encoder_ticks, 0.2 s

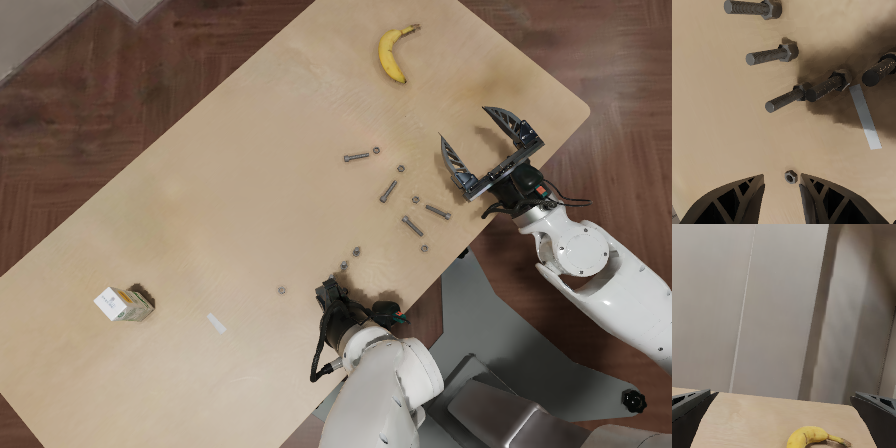R joints -105 -86 90 -105 -7 -5 -8, 504 -234 182, 99 -9 11, -10 -98 16, 79. L joints -16 -62 55 -110 -44 42 7, 475 124 84, 60 -3 -80, -75 32 -57, 19. Camera 409 138 892, 17 -15 -97, -69 -73 -1
854,1065,3071,851,1971,1992,1952,79,1863,1337,2673,802,1548,2528,2131,19

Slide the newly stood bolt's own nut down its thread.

854,1065,3071,851,1971,1992,1952,79,1981,1432,2516,850,1346,2557,2247,21
